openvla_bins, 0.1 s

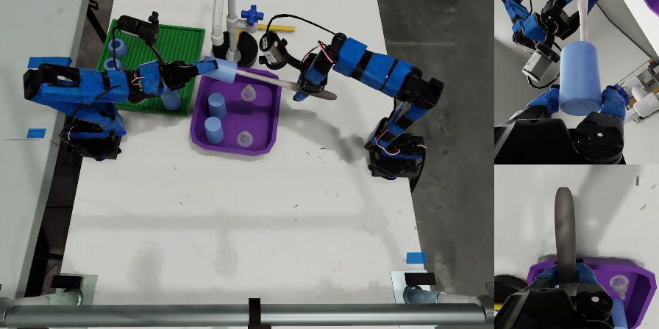R 113 -152 660, -21 21 95, -13 96 -24, 11. L -72 -196 593, 96 -29 3, -16 -41 90, 39. Camera 672, 2 -33 -94

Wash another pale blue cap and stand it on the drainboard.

140 132 131 129 128 130 0 128 128 128 128 128 128 0
